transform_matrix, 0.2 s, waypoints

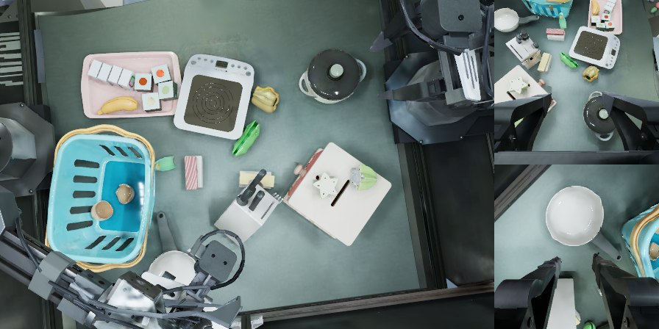R 306 -104 167, -7 -17 -98, -66 -73 18, 33. L 4 249 298, 1 -66 -75, -100 -1 -1, 62. Camera 143 36 774, -6 1 -100, 13 99 0
right matrix: 0.750 -0.657 -0.075 0.306 -0.659 -0.733 -0.168 -0.104 0.056 0.175 -0.983 0.167; gripper: 0.033
left matrix: 0.001 -1.000 0.010 0.004 -0.747 -0.008 -0.664 0.249 0.664 -0.007 -0.747 0.298; gripper: 0.062

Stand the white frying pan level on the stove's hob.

right matrix: 0.881 -0.471 -0.042 0.335 -0.465 -0.848 -0.253 -0.074 0.083 0.242 -0.967 0.121; gripper: 0.032
left matrix: 0.015 -1.000 0.008 0.003 -0.765 -0.017 -0.644 0.249 0.644 0.004 -0.765 0.290; gripper: 0.063
